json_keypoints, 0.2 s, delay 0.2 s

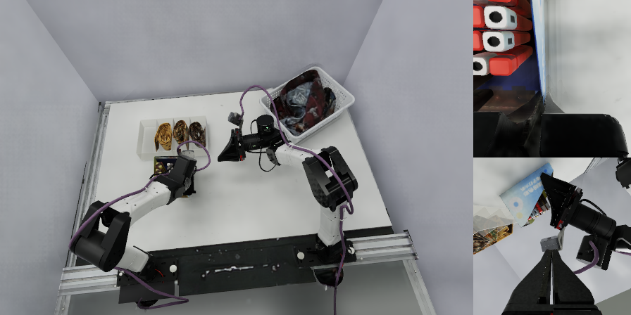R 339 25 158, -2 99 -12, -85 5 53, 0. L 289 165 29, 54 -4 -84, -8 -100 0, 2. Camera -128 -1 987, 48 -3 -87, -9 -100 -2
{"right": {"points": [340.9, -93.7, 173.4, 347.0, 24.9, 153.2, 330.0, 25.8, 163.7]}, "left": {"points": [223.9, 169.3, 129.5, 288.3, 153.4, 28.9, 290.0, 175.6, 28.9]}}

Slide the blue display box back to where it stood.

{"right": {"points": [340.7, -93.7, 173.2, 346.8, 24.8, 152.9, 329.9, 25.8, 163.5]}, "left": {"points": [200.0, 173.6, 129.1, 263.2, 157.2, 28.0, 265.2, 177.1, 28.0]}}
